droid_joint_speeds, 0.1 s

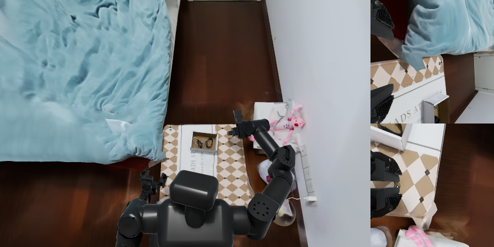R joints -65 -41 74 -66 -94 56 -22, 548 -272 89, 29 7 -95, 19 -98 -1, 11. L joints 58 13 4 -143 9 25 -1, 265 225 147, 81 -12 -58, -15 -99 0, 82. Camera 5 27 1445, 41 2 -91, 2 -100 -1

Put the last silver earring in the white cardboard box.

[0.03, 0.16, -0.17, -0.10, -0.59, 0.18, -0.79, 0.91, 0.00, 0.00, 0.00, 0.00, 0.00, 0.00, 0.00, 0.00]
